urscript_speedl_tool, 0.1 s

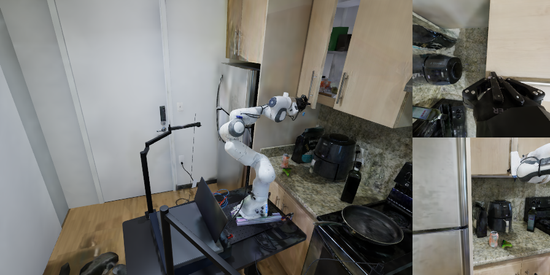R 753 402 1516, 90 14 41, 14 -99 4, 0. Camera 1013, 0 41 91, 100 0 0

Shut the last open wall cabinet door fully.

speedl(in_tool([-0.032, 0.014, 0.107, -0.01, -0.10, 0.02]), a=5)
rq_move(255)
